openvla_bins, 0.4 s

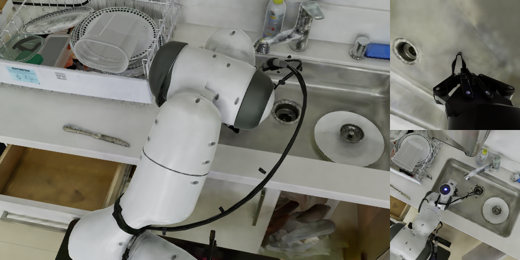R 102 -37 1360, 4 48 87, -86 46 -21, 11. Camera 1155, 0 -58 -81

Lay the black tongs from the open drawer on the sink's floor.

128 140 144 127 127 127 93
